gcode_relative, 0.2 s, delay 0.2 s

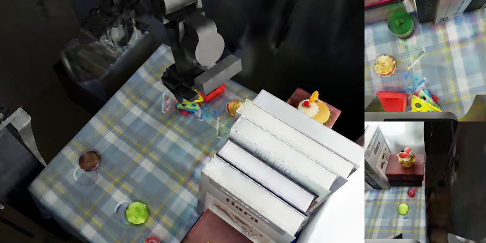R 334 -255 232, 76 0 -65, -1 -100 -1, 73. L 367 107 56, 34 -9 -93, -24 -97 0, 42. Camera 616 -253 678, -30 41 -86, 81 59 0

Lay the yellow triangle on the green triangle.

T2 G91 G1 X-0.3 Y-0.4 Z-0.8 A0.0 B0.0 C0.0 S31.5
